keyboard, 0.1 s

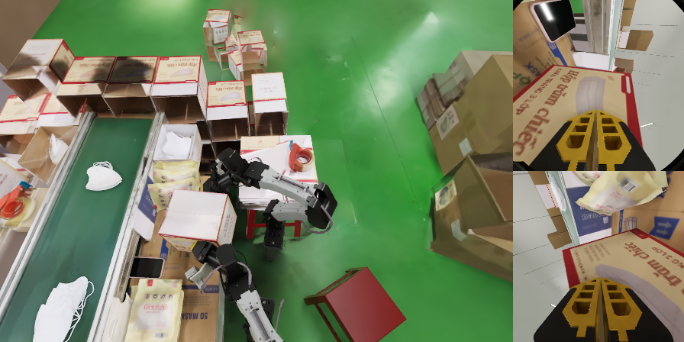R -196 914 454, -84 48 -24, 51 85 -9, 0. L -211 932 259, -82 28 50, -29 -95 6, 0. Camera 1135, 0 86 52, 100 0 0

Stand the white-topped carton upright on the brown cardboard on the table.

R> a13 f2 s10 q1 L> a9 f2 s11 q1
